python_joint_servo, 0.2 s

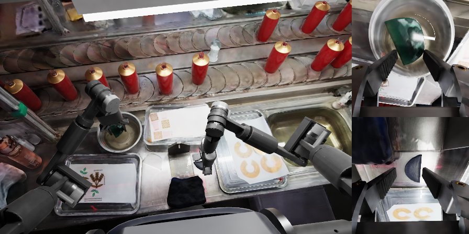R joints -51 80 33 -102 44 113 -24, 305 -131 201, -6 0 -100, 100 2 -6, 56. L joints -121 -92 132 -93 -21 117 -59, 492 226 234, -1 0 -100, 18 -98 0, 55. Camera 70 15 1171, 44 -5 -90, -11 -99 0
right.servo_j([-0.895, 1.401, 0.577, -1.774, 0.763, 1.980, -0.423])
right.gripper.move(0.056)
left.servo_j([-2.110, -1.612, 2.310, -1.627, -0.372, 2.049, -1.031])
left.gripper.move(0.055)

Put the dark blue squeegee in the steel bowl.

right.servo_j([-0.883, 1.396, 0.567, -1.771, 0.769, 1.973, -0.414])
left.servo_j([-2.111, -1.611, 2.312, -1.628, -0.374, 2.048, -1.033])
left.gripper.move(0.015)
